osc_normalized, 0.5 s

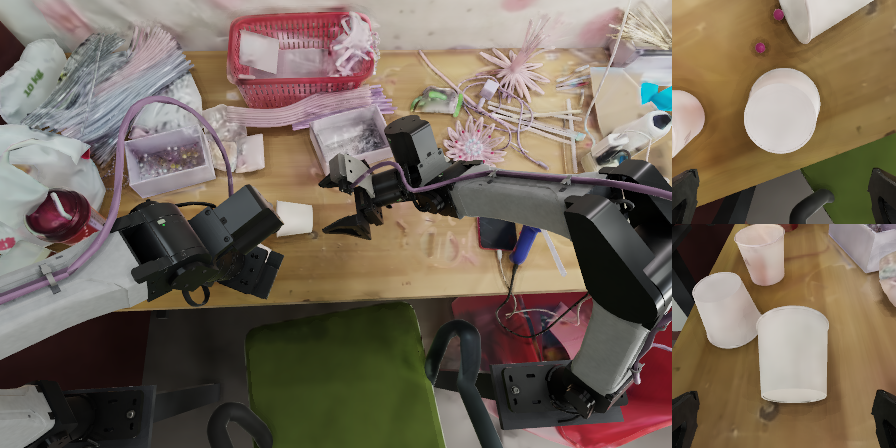R 323 -17 85, -8 90 -42, 99 3 -11, 88. L 221 127 115, 23 -6 -97, -40 -91 -4, 89. Camera 57 0 707, 35 -4 -94, -6 -100 3

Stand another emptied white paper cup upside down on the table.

[-0.015, -0.036, -0.088, 0.000, -0.043, 0.015, -1.00, 0.047, -0.019, -0.016, 0.001, 0.042, 0.010, -1.00]
